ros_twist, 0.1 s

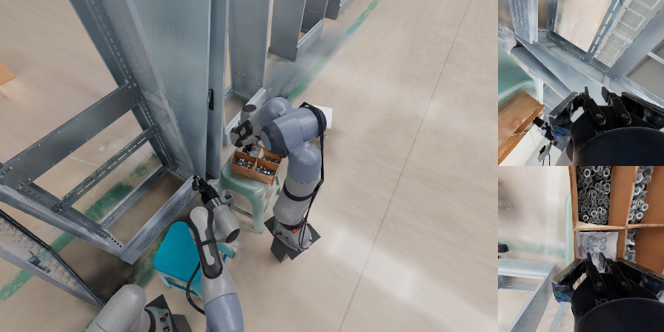R 455 -462 78, 0 0 -100, -53 85 0, 25. L 354 -101 249, 98 -6 -20, 21 51 84, 38. Camera -227 20 1208, 44 -31 -84, -58 -82 0

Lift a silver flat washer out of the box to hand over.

right_twist: {linear: {x: 0.000, y: 0.001, z: -0.007}, angular: {x: 0.00, y: 0.00, z: 0.00}}
right_gripper: {position: 0.025}
left_twist: {linear: {x: 0.000, y: 0.000, z: 0.000}, angular: {x: 0.00, y: 0.00, z: 0.00}}
left_gripper: {position: 0.038}
